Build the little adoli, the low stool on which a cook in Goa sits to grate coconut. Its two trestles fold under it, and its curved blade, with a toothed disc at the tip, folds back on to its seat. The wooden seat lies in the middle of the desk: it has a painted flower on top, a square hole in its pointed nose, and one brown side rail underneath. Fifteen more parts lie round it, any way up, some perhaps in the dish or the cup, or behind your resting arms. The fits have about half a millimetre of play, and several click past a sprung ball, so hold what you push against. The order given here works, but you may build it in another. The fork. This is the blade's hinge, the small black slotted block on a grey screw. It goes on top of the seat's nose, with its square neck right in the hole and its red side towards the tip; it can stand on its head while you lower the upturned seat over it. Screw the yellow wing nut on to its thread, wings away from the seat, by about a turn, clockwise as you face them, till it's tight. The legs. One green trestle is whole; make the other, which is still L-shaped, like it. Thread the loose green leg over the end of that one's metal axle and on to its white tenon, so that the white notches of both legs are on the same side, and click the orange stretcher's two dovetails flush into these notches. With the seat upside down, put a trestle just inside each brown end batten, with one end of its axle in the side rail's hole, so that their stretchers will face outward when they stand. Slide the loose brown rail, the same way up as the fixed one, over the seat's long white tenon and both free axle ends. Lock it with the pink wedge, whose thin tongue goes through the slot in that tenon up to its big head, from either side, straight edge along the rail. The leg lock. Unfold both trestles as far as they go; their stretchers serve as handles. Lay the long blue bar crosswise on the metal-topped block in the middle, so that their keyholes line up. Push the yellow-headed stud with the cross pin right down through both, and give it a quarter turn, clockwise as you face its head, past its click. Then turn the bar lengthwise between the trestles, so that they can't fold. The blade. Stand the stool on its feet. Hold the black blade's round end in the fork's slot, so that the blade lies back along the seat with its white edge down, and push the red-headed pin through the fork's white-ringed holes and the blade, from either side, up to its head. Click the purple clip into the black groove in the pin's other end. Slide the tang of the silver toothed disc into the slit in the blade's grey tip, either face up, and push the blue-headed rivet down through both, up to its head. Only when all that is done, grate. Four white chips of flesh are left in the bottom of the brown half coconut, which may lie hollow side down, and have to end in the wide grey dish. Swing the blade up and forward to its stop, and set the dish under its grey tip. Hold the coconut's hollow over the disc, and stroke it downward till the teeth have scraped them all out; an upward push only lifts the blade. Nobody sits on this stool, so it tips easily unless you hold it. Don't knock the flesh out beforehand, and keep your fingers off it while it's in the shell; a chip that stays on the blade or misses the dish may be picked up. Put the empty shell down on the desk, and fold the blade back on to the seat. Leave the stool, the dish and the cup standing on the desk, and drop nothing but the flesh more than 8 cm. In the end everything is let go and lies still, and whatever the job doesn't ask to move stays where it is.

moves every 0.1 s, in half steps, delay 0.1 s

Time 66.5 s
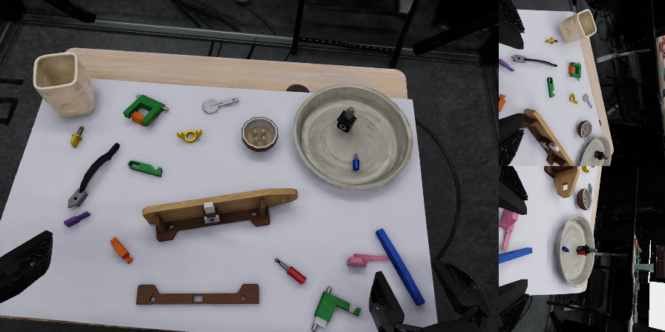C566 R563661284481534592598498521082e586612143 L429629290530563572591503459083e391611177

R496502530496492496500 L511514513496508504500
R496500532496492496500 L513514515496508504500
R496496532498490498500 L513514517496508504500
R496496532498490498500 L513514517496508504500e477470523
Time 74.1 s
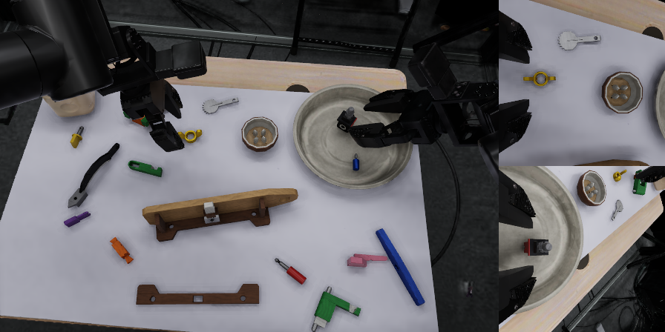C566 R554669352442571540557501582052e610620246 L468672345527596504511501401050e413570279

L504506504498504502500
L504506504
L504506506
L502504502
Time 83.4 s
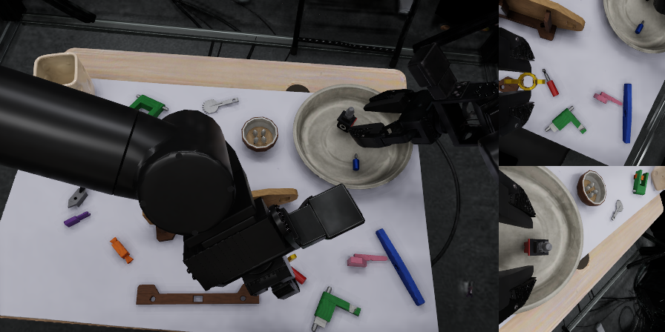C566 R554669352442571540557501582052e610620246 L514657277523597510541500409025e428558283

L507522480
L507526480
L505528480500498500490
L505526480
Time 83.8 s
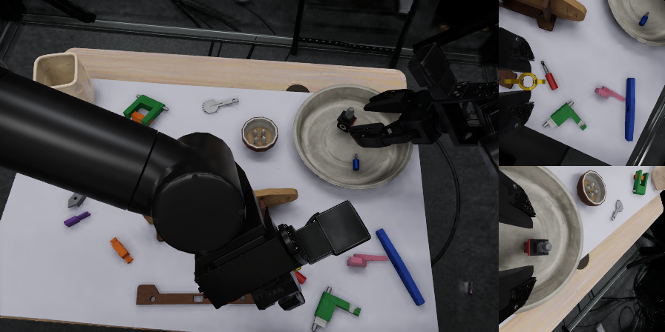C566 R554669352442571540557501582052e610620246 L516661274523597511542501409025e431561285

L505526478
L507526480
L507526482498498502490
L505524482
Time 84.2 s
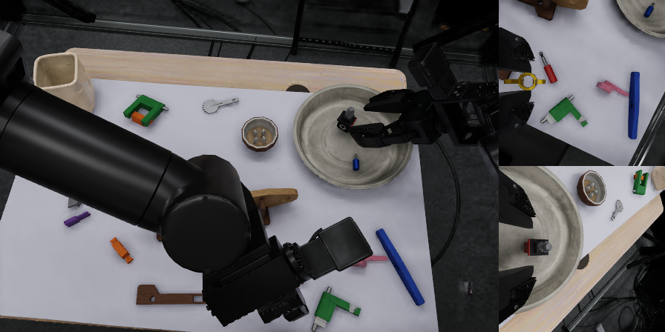C566 R554669352442571540557501582052e610620246 L518666270523597512543500410025e434565286

L505524486e506530506
L503524488e502532504
L504520490
L504516492
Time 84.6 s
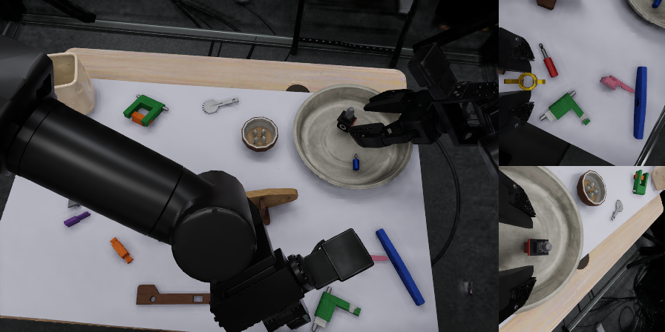C566 R554669352442571540557501582052e610620246 L519671268522597511544500410025e436570287

L502516494
L500516492500498500490
L500516494
L498514492
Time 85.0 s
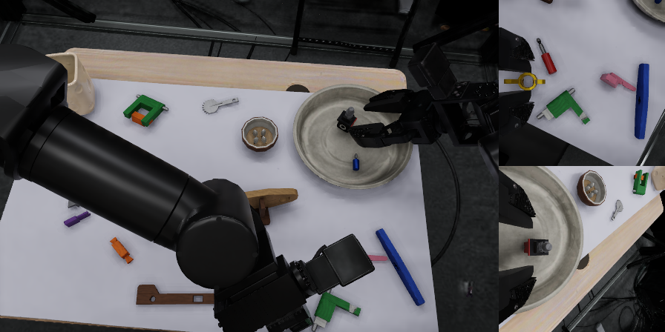C566 R554669352442571540557501582052e610620246 L520673267523597511545500410025e437573287

L498512494
L500508496e498520500
L500508498e496522500
L500508498
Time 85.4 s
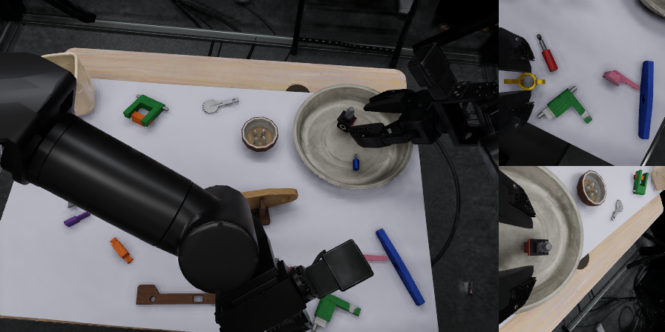C566 R554669352442571540557501582052e610620246 L520676266523597511544500410025e437575288

L498508500
L498510502
L496510502
L496510500
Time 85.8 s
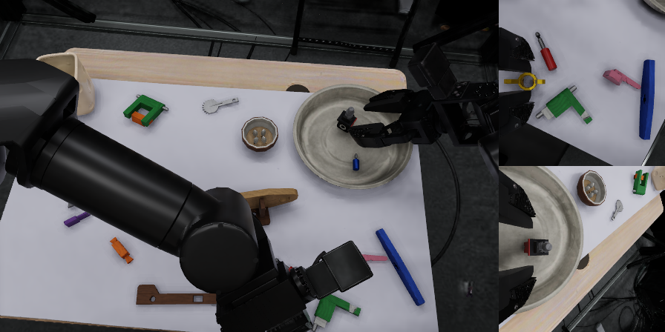C566 R554669352442571540557501582052e610620246 L520677266523597511544500410025e437577288

L498510498
L498510500e496520500
L498510498e494522500
L500508498
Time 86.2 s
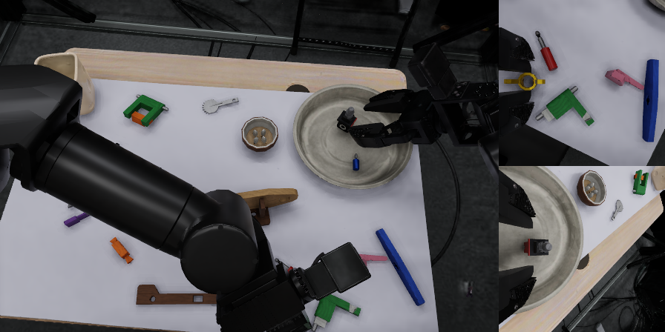C566 R554669352442571540557501582052e610620246 L520679266523597511544500410025e437579288

L500506500
L498504502
hold
hold
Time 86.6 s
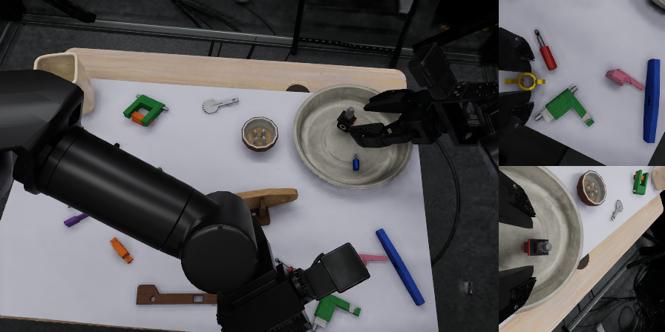C566 R554669352442571540557501582052e610620246 L520679266523597511545500410025e436581288

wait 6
L500504500
L500506500
L500508500
L502508500
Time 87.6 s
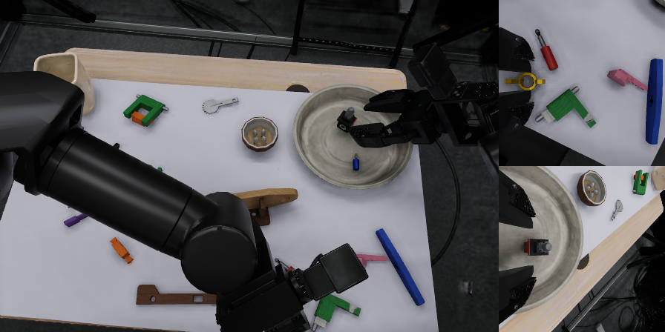C566 R554669352442571540557501582052e610620246 L520680266523597511544500410025e436582288

L502508500
L504504500
Le498510500
Le498510500
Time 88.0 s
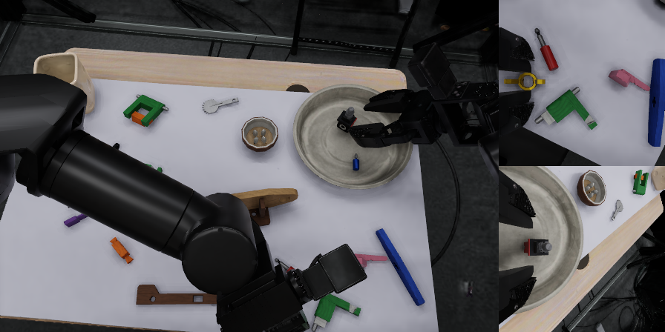C566 R554669352442571540557501582052e610620246 L520682266522597511544500410025e436583288

hold
hold
hold
L500498502502500500516
L500498500502500500516
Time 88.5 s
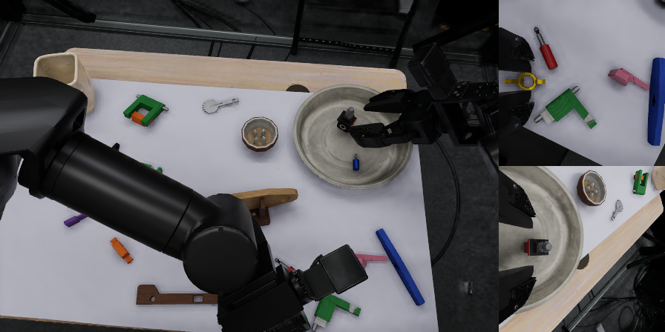C566 R554669352442571540557501582052e610620246 L520682266522597511544500410025e436584287

L502500498500500500514
L502500498500500498507
hold
hold
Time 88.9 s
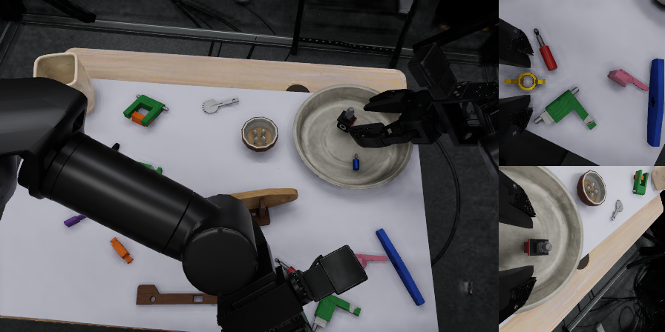C566 R554669352442571540557501582052e610619246 L520682266523597512544501410039e436584287

hold
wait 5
R506490496496498494500
R512480493493498488500
R504482500491500484500
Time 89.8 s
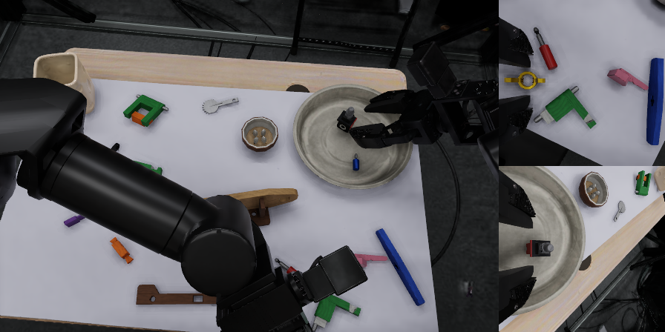C566 R555668351445574538557501582052e610618248 L520682266523597512544501410039e436584287

R494496506489500481500
R488502505491498486500
R492502508491500486500
R494504508489500481500
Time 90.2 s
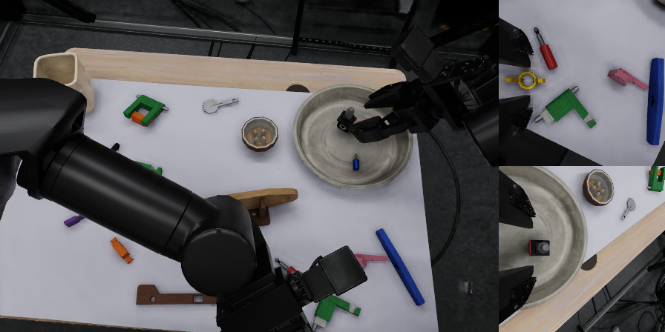C566 R554668352453582533557500582052e607614254 L520682266523597512544501410039e436584287

R490500505491500486500
R498500504496500494500
hold
hold
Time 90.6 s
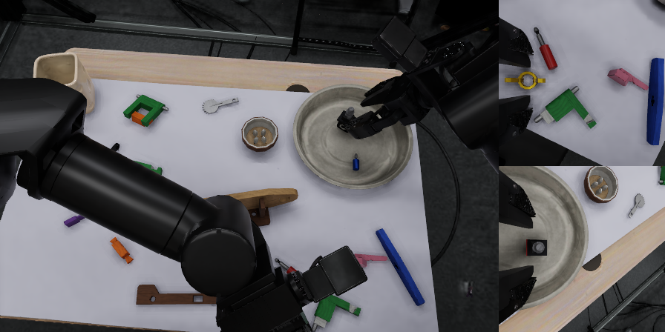C566 R553668353459586529557500582052e603610260 L520682266523597512544501410039e436584287

hold
hold
hold
hold
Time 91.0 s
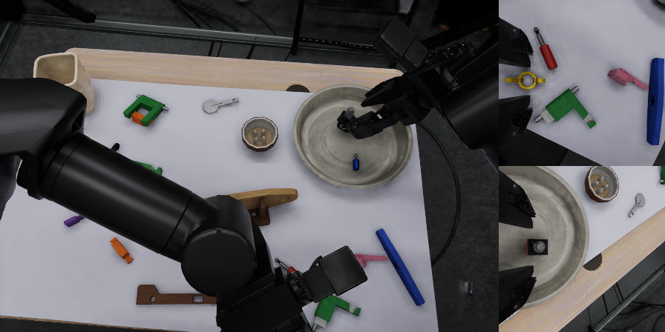C566 R553668353459587529557500582052e603611260 L520682266523597512544501410039e436584287

hold
R496512502500502498491
R494522504500502498491
R490526501500500500493
R494520502
R494516502
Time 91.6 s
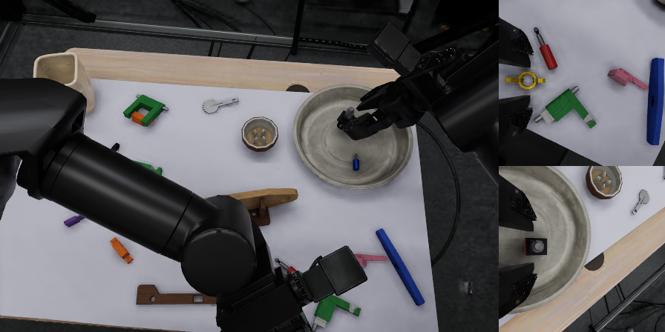C566 R552672353460587529557499582044e602612260 L520682266523597512544501410039e436584287

R492512504
R492514504
R492514506
R494514504
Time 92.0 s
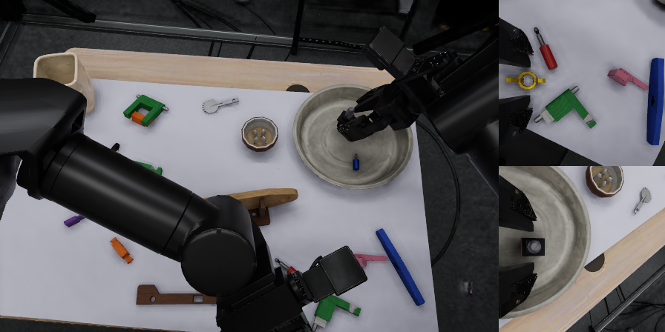C566 R551674354460587529557499582043e601613260 L520682266523597512544501410039e436584287

R496508502
R498504500
hold
hold
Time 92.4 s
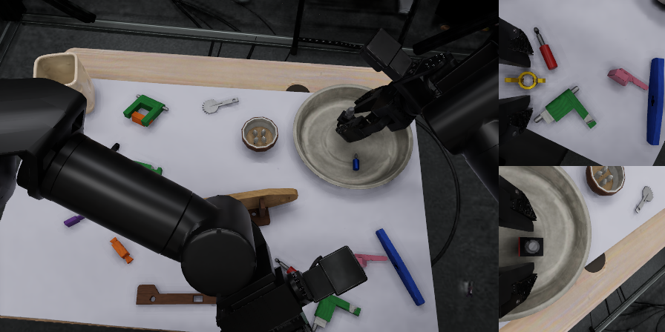C566 R551675354460587529557499582043e600614260 L520682266523597512544501410039e436584287

hold
hold
R498498502
R496498502500502500500
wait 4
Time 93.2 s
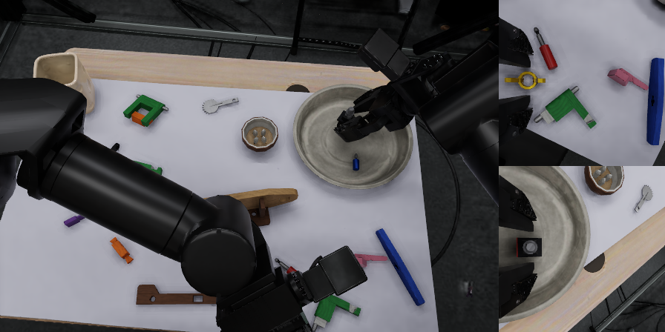C566 R550676355460587530558499581043e599614260 L520682266523597512544501410039e436584287

R500498500500500502460
R500500500500500502460
R500500498498500500466
R502502498498500500476
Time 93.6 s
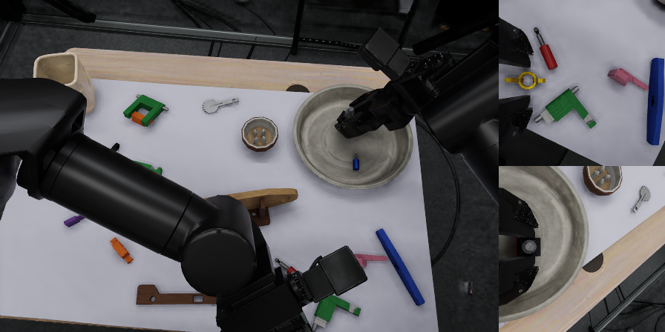C566 R550675355459586530558499581026e599614260 L520682266523597512544501410039e436584287

R500502498500500500476
R500502500500500500476
hold
hold
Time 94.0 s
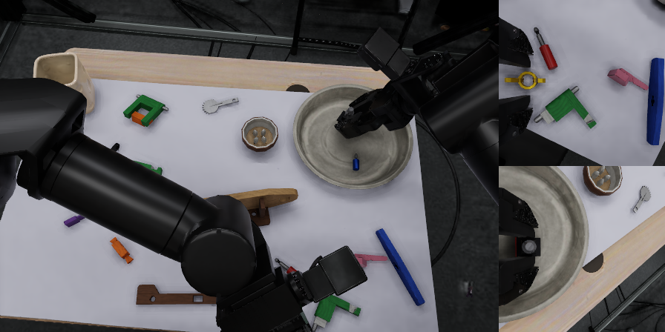C566 R550675355459587530558499581026e600613260 L520682266523597512544501410039e436584287

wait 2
R493464478500494500490
R484428455500488500490
R477426447502482500490
R473450443502480500490
R473466437500480500490
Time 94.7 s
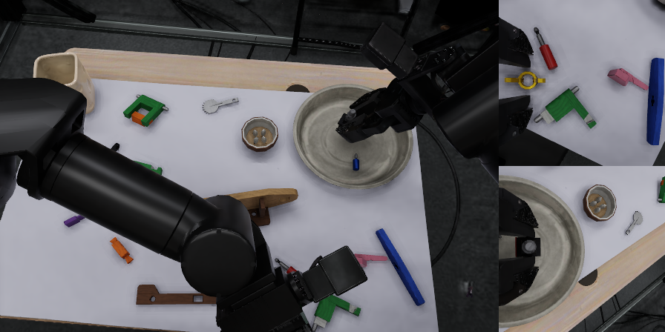C566 R547665346457587525551500586026e605611258 L520682266523597512544501410039e436584287

R480478457500488500490
R480488455502486500490
R477494439500482502490
R474494429500480502490
